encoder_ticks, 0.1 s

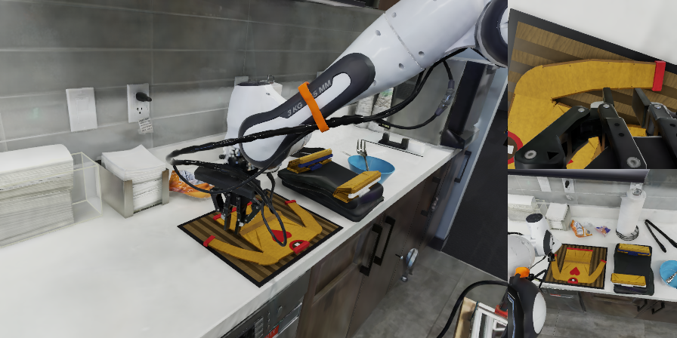R joints 1 21 7 -115 -2 139 86, 607 79 69, 2 3 -100, 98 20 2, 26. Camera 181 638 538, 52 -75 -41, -79 -60 11
2055,2290,2123,735,2023,3632,3026,26

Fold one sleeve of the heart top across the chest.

2084,2403,2125,915,1987,3546,3004,22
